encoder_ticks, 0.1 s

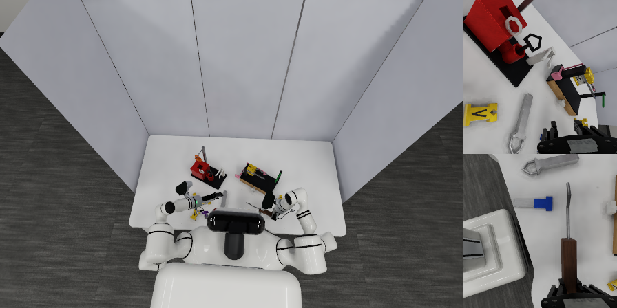R joints 13 111 -105 -93 34 91 -47, 259 -197 71, 3 15 -99, 96 -29 -1, 20. L joints 7 -119 93 100 -59 -65 -10, 315 98 147, 45 -63 -64, 17 -64 75, 34. Camera -151 -2 1458, 48 3 -88, 7 -100 0
2197,3305,856,986,2433,3083,1508,20,2133,694,3104,3186,1374,1307,1934,34

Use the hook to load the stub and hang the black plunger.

2154,3353,975,987,2535,3078,1597,7,2223,689,3080,3024,1053,1346,2112,34
